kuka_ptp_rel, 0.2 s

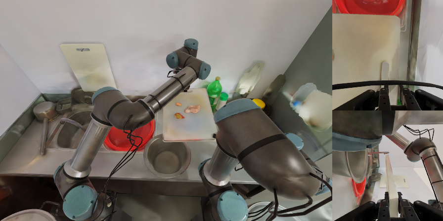R joints 17 -93 132 -39 -52 -90, 303 -283 259, 35 94 0, 0 0 100, 18. L joints 46 -44 36 -82 -90 42, 665 -147 268, 0 0 -100, 100 7 0, 21. Camera -111 -42 928, 66 2 -75, 3 -100 1

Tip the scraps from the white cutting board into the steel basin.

R: PTP_REL {A1 1.40, A2 -0.89, A3 0.88, A4 -0.03, A5 1.93, A6 0.02}
R: GRIP(0.3)
L: PTP_REL {A1 0.72, A2 0.02, A3 -0.06, A4 0.08, A5 0.01, A6 0.75}
L: GRIP(0.0)
